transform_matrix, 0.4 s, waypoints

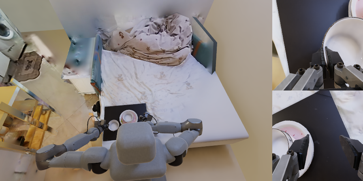R 404 -94 177, 58 4 -81, -30 -92 -26, 50. L 377 277 105, 47 -25 -85, -17 -97 19, 4. Camera -83 -5 1455, 54 -3 -84, -9 -100 -2
right matrix: 0.757 -0.301 0.580 0.404 -0.395 -0.918 0.039 -0.094 0.520 -0.258 -0.814 0.177; gripper: 0.050
left matrix: 0.867 -0.170 0.467 0.377 -0.056 -0.967 -0.249 0.277 0.494 0.190 -0.848 0.105; gripper: 0.004

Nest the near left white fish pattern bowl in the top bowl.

right matrix: 0.755 -0.297 0.584 0.406 -0.394 -0.918 0.042 -0.094 0.524 -0.262 -0.810 0.179; gripper: 0.051
left matrix: 0.866 -0.172 0.471 0.424 -0.054 -0.966 -0.253 0.186 0.498 0.193 -0.845 0.190; gripper: 0.000
